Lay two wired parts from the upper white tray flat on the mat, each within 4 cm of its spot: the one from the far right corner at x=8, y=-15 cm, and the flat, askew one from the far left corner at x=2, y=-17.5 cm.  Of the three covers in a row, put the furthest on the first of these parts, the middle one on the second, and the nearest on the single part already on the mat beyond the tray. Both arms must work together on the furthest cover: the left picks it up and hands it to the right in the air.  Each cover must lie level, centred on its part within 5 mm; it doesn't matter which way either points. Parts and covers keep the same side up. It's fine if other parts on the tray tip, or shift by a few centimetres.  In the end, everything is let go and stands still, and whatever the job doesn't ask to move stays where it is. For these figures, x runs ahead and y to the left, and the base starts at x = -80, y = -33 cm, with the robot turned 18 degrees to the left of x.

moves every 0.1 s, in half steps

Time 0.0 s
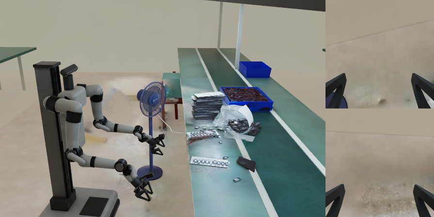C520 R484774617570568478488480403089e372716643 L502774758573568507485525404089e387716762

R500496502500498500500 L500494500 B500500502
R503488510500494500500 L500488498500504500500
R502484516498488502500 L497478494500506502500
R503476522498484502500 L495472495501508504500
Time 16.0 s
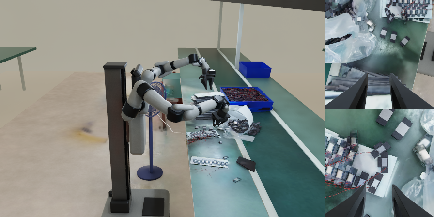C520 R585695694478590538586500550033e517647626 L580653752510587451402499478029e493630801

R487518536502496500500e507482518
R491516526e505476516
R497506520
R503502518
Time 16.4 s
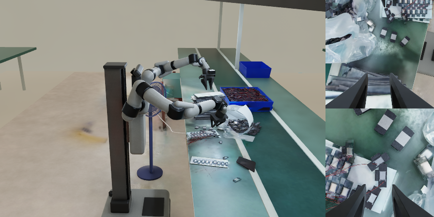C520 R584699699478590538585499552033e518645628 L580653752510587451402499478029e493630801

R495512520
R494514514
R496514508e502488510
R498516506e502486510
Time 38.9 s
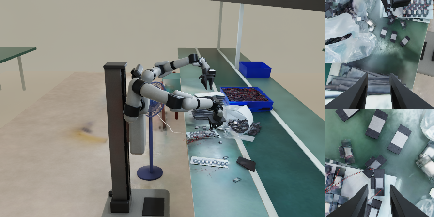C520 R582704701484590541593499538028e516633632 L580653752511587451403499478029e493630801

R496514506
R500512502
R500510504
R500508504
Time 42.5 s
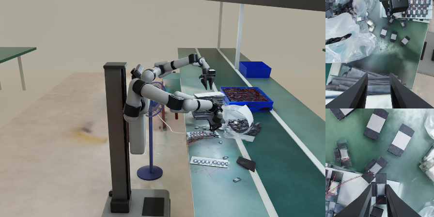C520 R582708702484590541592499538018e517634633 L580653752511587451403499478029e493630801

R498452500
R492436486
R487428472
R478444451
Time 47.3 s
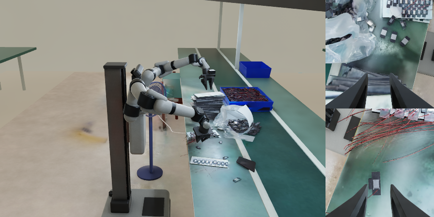C520 R556702654486590541595500532029e482623606 L580653752510587451402499478029e493630801

R540470567500508498500
R536482567500506500500
R538486567502508500500
R544486569502510498500
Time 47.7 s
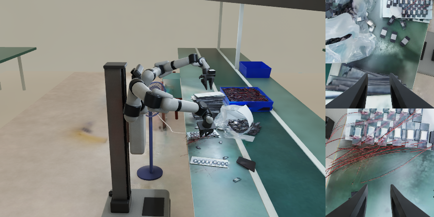C520 R563700666488590542597501526029e490624610 L580653752510587451402499478029e493630801

R548486568502510498500
R546486569500508498500
R546486569500510498500
R538488561502508498500e543518523
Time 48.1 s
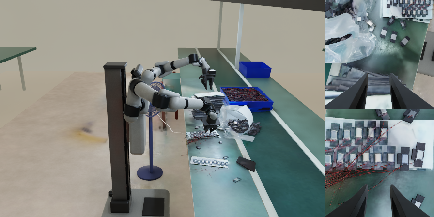C520 R572698678491590542598501519029e499626615 L580653752510587451402499478029e493630801

R538488561502508498500e543522525
R540494561502510500500
R526502547
R523502543502506500500
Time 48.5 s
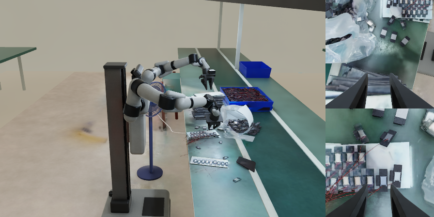C520 R578698688494590543599500513029e507629620 L580653752510587451402499478029e493630801

R529498541500508498500
R525500533500508500500
R513508534
R515512524
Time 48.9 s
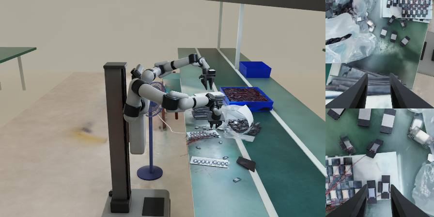C520 R582700694496590543600500509029e511631624 L580653752510587451402499478029e493630801

R513514520
R508506514
R508504508
R508506504
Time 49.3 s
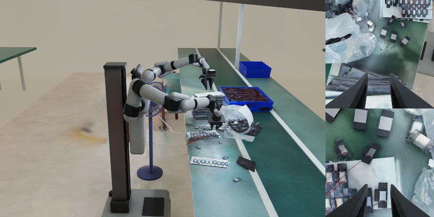C520 R583702696495590543600501509029e513633626 L580653752510587451402499478029e493630801

R506510504
R504510504
R502508504
R504508502
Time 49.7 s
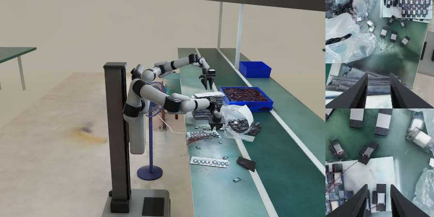C520 R583704696496590543600501508029e513634626 L580653752510587451402499478029e493630801

R502502504
hold
R502496504
R502496504
R502496502
R502498504
R502496504
R502496502
R502496502
R502496502
R502496502
R502496502
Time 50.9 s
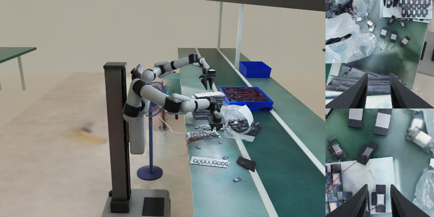C520 R583705696496590543600501508029e514635626 L580653752510587451402499478029e493630801

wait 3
R500502502
R500504500
R500506500
R500510498
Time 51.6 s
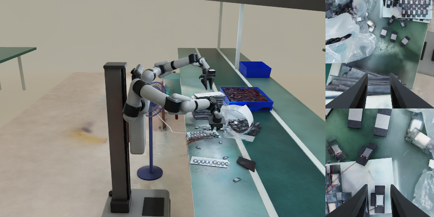C520 R584705696496590544600500509029e514635626 L580653752510587451402499478029e493630801

R500514498
R500516498
R500512500
R500508500
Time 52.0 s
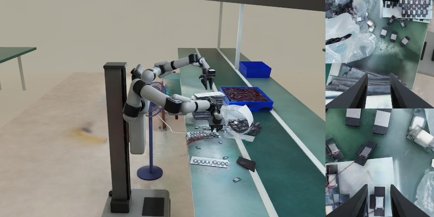C520 R584707696496590544600500509029e514636626 L580653752510587451402499478029e493630801

R500506500
R500504498
R500504498
R500504498
R500504498
R500504498
hold
hold
hold
hold
R500504500
hold
R500504500
R500504498
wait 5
R500502498500502500495
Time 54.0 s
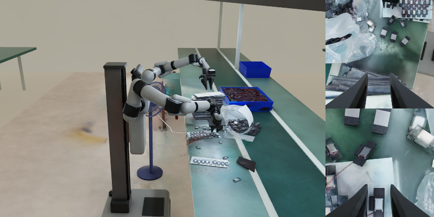C520 R584708696496590544600500509029e514636626 L580653752510587451402499478029e493630801

R498502498500502500495
R498502500500500500492
R494502502500500502492
R494502502500500502492
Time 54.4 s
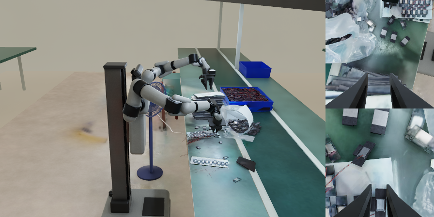C520 R584708696497590544600499508018e514636626 L580653752510587451402499478029e493630801

R494502502500500502492
R494502502500500502493
R494502502500500502495
R496502500500500502495
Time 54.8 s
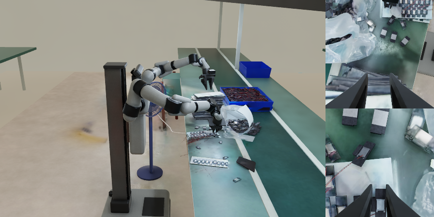C520 R585708696497590544600499508017e514636626 L580653752510587451402499478029e493630801

R498502498500500502506
R496502500
R496500500
R496502500
R496502500
R496500502
R496502502
R496502500
R496494500
R496486500
R498466500
R498446500
R493428484 Le492480494
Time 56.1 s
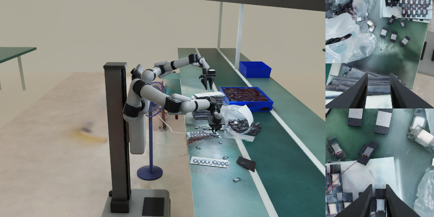C520 R583704695495590543600501508017e513634625 L580653752510587451402499478029e493630801

R489420468502502496500 Le492476494
R497438470 L502494502
R491464458500504498500 L504494498502502498500
R478478447500504500500 L502500492
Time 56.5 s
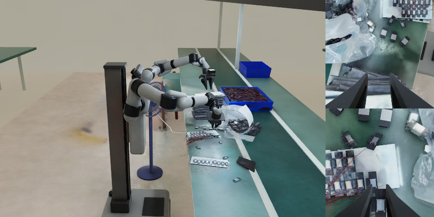C520 R581697688497590543600500506017e507629621 L580652752511587452402500478029e492627800

R470484433502504500500 L502506490
R486484452 L500508492
R487484456502504496500 L501510484504506500500e502488492
R480488453502502496500 L503516476506510500500e508488490
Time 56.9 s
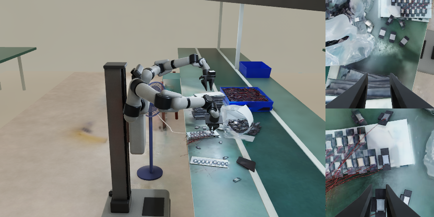C520 R575697678498590544600501504017e500627615 L580655749508588453402498481029e493627799

R476490437500504498500 L505510470504510498500
R480494429500506498500 L507512462506512496500
R478498433500506498500e449496468 L506524450508516498500
R481498455e461500475 L502528452506516500500
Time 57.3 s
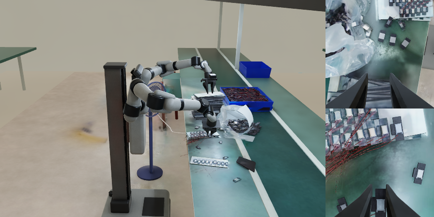C520 R571699664500590543600501499017e491625609 L581658742506589456401501488029e497628797

R487510464 L500530448508518500500
R489516472502500498500 L504536444512522500500e531498475
R491520474 L502542438510524502500e533498471
R493524484 L504544446508520500500
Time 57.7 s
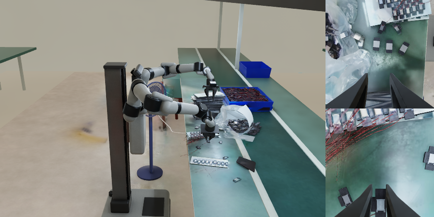C520 R568704658500590544600501498017e488627607 L581667731498592461400499503029e503629792

R500522494 L507546458508514498500
R504520498 L505558462506514500500
R504518500 L503568470502508500500
R506514500 L503576482e512520494
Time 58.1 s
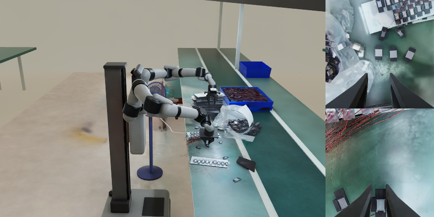C520 R567709657500590544600501498017e488629606 L582677724497593464400501510029e508633790

R506510502 L500570490e506516496
R506504504 L500566494
R506502506 L502566494
R508496504 L498552496
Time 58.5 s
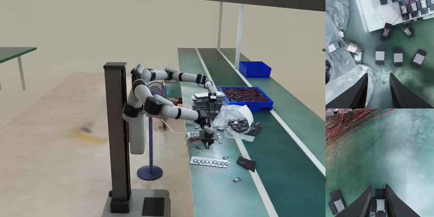C520 R567712657500590544600501498017e489630606 L582690724497593464400500509029e508637790

R508496504 L496554498
R508496504 L502548498
R508496504 L502540498
R508496504 L496540498
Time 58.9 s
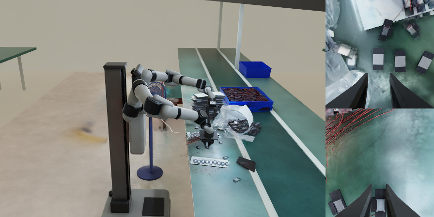C520 R567712657500590544600501498017e489630606 L582697723497593464400500509029e509640790

R508496504 L500534500
R508496504 L502530500
R508496504 L500526500
R508496504 L500520500
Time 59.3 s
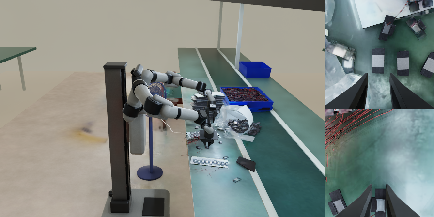C520 R567712657500590544600501498017e489630606 L582702723497593464400500509029e509643790

R508496504 L500518500
R508496504 L500520500
R506496504 L500520500
R508496504 L500518500
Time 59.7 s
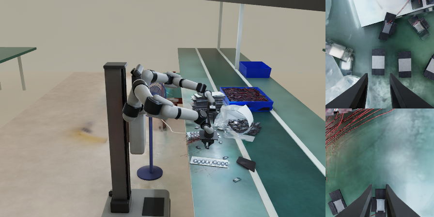C520 R567712657500590544600501498017e489630606 L582705724497593464400500509029e510644790

R508496504 L500518500
R508496504 L500512500
R508496504 L500510498
R506496504 L502506498
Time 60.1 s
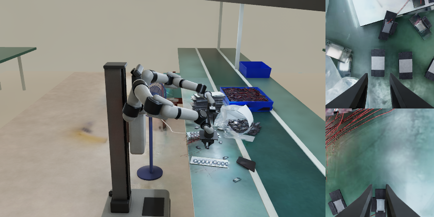C520 R567712657500590544600501498017e489630606 L582706723497593464400500509029e510645790

R508496504 L502506500
R508496504 L500504500
R508496504 L500504500
R506496504 L500504500
R506496504 L500504500
R508496504 L500504500
R508496504 L500504500
R506496504 L500504500
R506496504
R508496504
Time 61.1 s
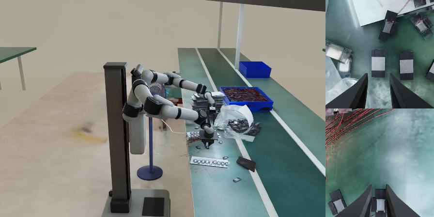C520 R567712657500590544600501498017e489630606 L582706723497593464400500510029e510645790

R508496504
R508496502
R506496504
R508494504
R506492504
R506492504500500496514 L500502498
R506492504500500496513 L500504498
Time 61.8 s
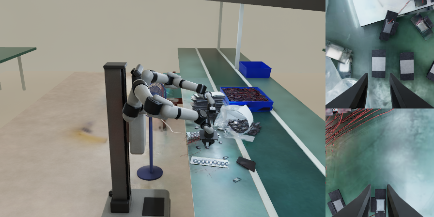C520 R567712657501590544600501497024e489630606 L582707723497593464400501510029e510645790

R506488504500500498509 L500508498502502500500
R506484502 L502510498
R506476502 L500510496
R506472502 L498508498
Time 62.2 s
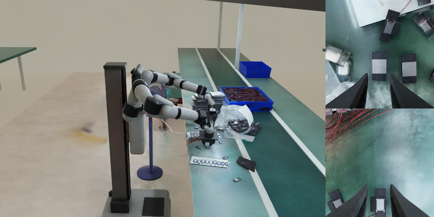C520 R567711656500590543600501497029e489630606 L582709723497594465401501511029e511646789

R506470502 L500508500
R506470504 L500510500
R504468506 L500510500
R504472506 L498508498
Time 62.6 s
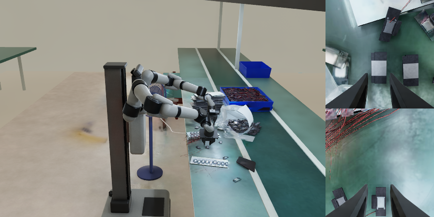C520 R567709657500590543600501497029e488629606 L582711723497594465401500511029e511647789

R506474504 L500504500
R506476504 L500502500
R506478504
R506478504
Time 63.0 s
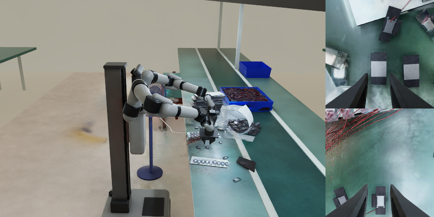C520 R567709657500590543600501497029e488628606 L582711723497594465401500510029e511647789

R504480504
R504482504
R506482504
R506482502
R506482502
R506482504
R506482504
R506482504
R506482502
R506482502
R504486502
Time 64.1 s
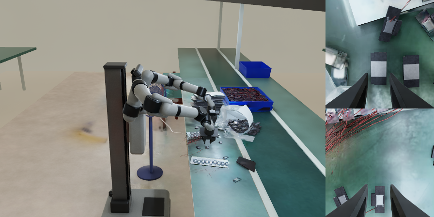C520 R567708657500590543600501497029e488628606 L582711723497594465401500510029e511647789

R502488502
R502488502
R504490502
R502496502
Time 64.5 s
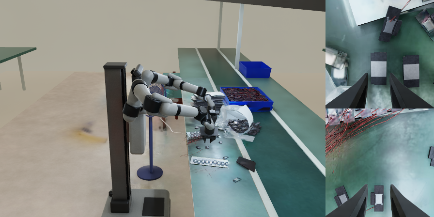C520 R568706657501590543600500498029e488628606 L582711723497594465401500510029e511647789

hold
hold
L502500500500500500482
L502500500500500500482
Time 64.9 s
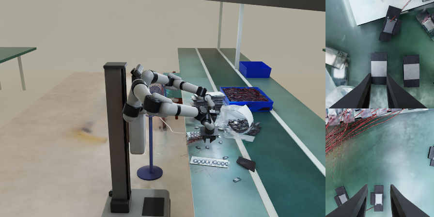C520 R568706657501590543600500498029e488628606 L582711723497594465401501511020e511647789

L500500500498500500491
L500500500498500500493
L500500498500500500493
L500500498500500502493
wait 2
R500498500504500500500 L502492500
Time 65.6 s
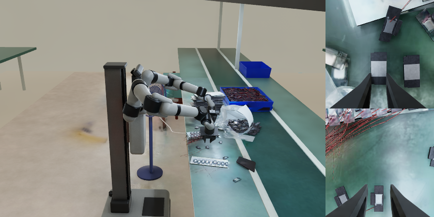C520 R568706657501590544600500498029e488628606 L582711723497594465401501511019e511647789

R500498500506500500500 L502484500
R502494500512500498500 L502466500
R500496498516502497500 L500452500
R500496496522504499500 L495436484
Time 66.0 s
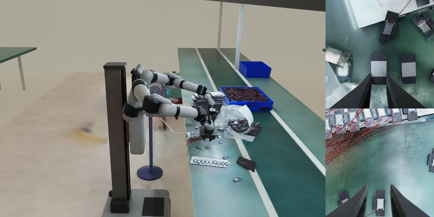C520 R567704659501585552600500498029e486628605 L582707722497594466401500511019e511645789

R504496496526504497500 L491426468
R506498492516504497500 L493448472
R502500492516504497500 L489470456
R504494498522504497500 L480486439
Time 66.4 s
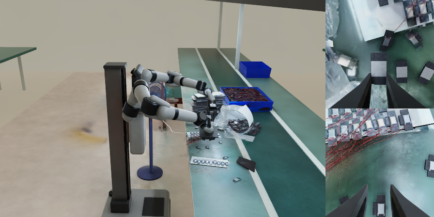C520 R567703660502577564600499498029e485630604 L581699717497594466400501509020e512642787

R504496492524506497500 L475484423
R504498492526506499505 L475490421
R504496496528506497505 L478496425
R502496494524504497500 L476500431
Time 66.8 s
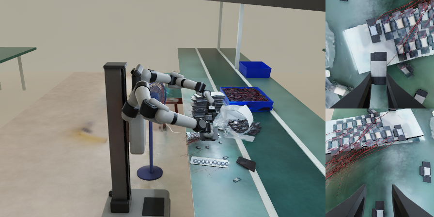C520 R567701661505563577600499495033e484633602 L577698703497594466401500510020e517643781

R502498496526504499500 L474498429
R504494496530506499500 L476496427
R500500496522504499500 L480498443
R498504494520504499500 L480498447
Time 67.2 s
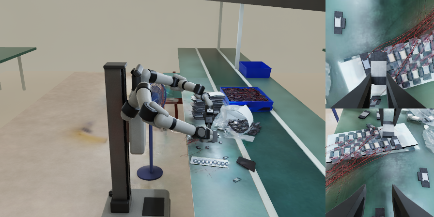C520 R568700662508548587600499492033e484637601 L573698690497594465401501511020e522645774

R500496498526502497500 L482500449
R500500494516502499500 L485500460
R500504494514502502500 L485498462
R500498498518502499500 L489498466
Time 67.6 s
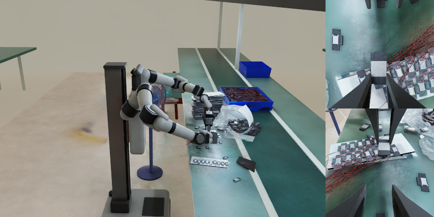C520 R568699661509536593600499490033e484640600 L571699683497594465401501511020e524647769

R502500498514502498500 L491500474
R498502504510502500500 L487498472
R502494506510502500500 L491500478
R502496504508502500500 L494500486
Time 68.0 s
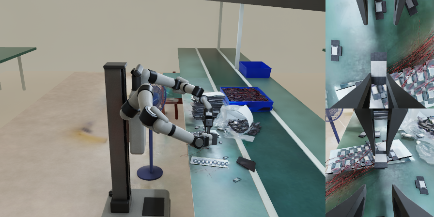C520 R568699662511529595599500488033e484641600 L569699678497594465401501511020e526648766

R500498510 L494500488
R501498516 L498500496
R503498516 L496500496
R503498518 L496500496
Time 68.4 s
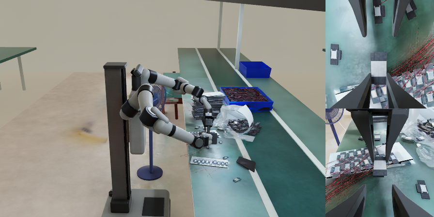C520 R568698664511528595599500488033e484642600 L569699676497594465401501511020e526648765

R503500516 L496500496
R502500514
R500502508
R500504504
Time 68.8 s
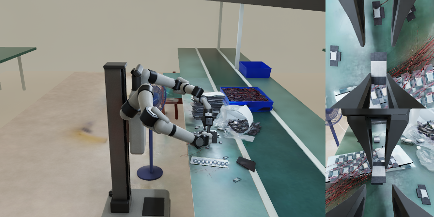C520 R569697666511527596599500488033e485642600 L569699676497593465401501511020e526648765

hold
hold
hold
hold
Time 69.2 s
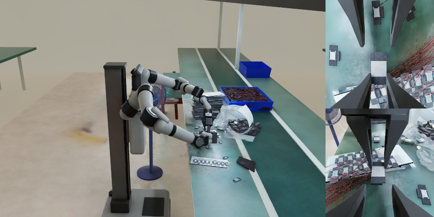C520 R569698666511527596599500488033e485642600 L568699676496594465401500511020e526648764

hold
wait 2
R500500504
R500500508
R500500512500498500500
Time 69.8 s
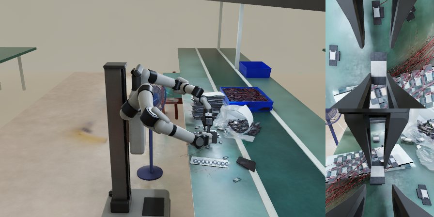C520 R569698667512528595599500488033e485642601 L568699676496594465401500511020e526648764

R499500516
R499500518
R501500518
R501500516500498500500
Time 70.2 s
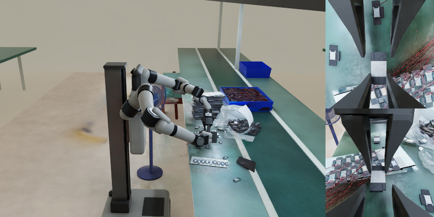C520 R569699669511528595599500488033e486643601 L568699676496594465401500511020e526648764

R498498512
R498498508
R498498506
R500498504
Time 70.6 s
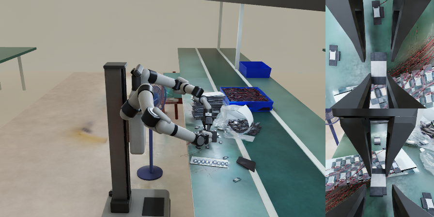C520 R569699671510528595599500489033e487643601 L568699676496594465401500511020e526648764

R500498504
hold
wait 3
R500498500500500498494
R500498500500500498494
